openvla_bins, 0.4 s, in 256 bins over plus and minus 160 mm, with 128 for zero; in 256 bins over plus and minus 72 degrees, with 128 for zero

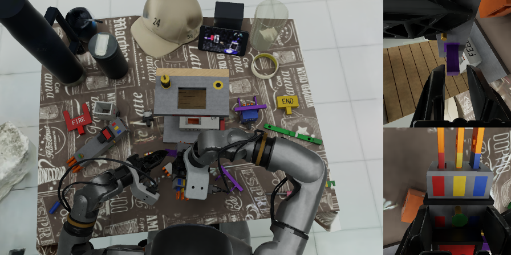R -21 113 746, -35 44 83, -94 -18 -30, 44. L -73 71 752, 75 -37 55, -36 48 80, 20. Camera 873, -2 -27 -96

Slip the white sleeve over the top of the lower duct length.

134 127 128 122 134 142 0 103 83 116 111 148 99 244
